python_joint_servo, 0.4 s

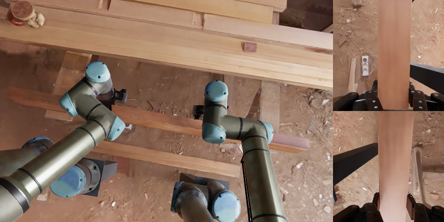R joints 90 -99 130 -108 -107 92, 311 -247 883, -21 -28 -93, 98 -2 -22, 46. L joints 60 -97 135 -118 -99 -118, 310 228 839, -23 -5 -97, -97 2 23, 47. Camera 144 22 1863, 20 -4 -98, 16 -98 8
right.servo_j([1.565, -1.719, 2.260, -1.891, -1.869, 1.600])
right.gripper.move(0.046)
left.servo_j([1.044, -1.700, 2.361, -2.063, -1.724, -2.059])
left.gripper.move(0.047)

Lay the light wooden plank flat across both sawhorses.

right.servo_j([1.565, -1.720, 2.260, -1.889, -1.868, 1.600])
right.gripper.move(0.068)
left.gripper.move(0.009)
